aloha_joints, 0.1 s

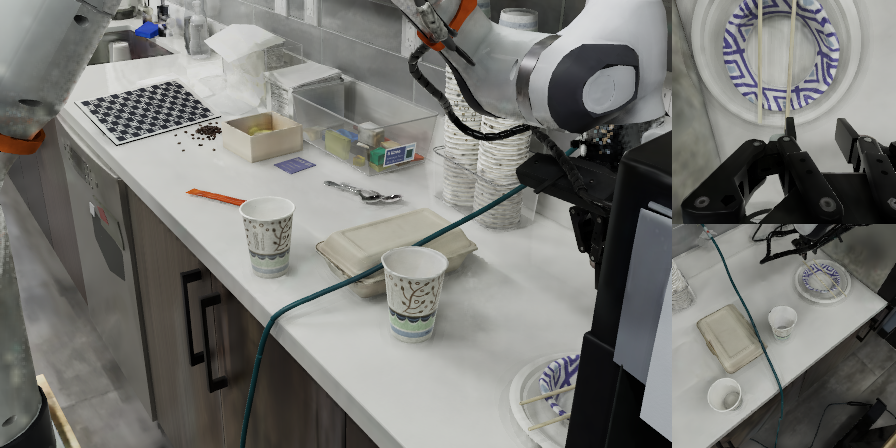R joints -6 35 -3 -95 -6 135 2, 696 -116 148, 7 -12 -99, 12 99 -11, 40. Camera -17 -593 620, 49 75 -44, 84 -54 0
[-0.098, 0.614, -0.048, -1.661, -0.105, 2.364, 0.042, 0.46]

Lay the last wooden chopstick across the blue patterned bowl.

[-0.049, 0.449, -0.059, -1.816, -0.139, 2.384, 0.115, 0.92]
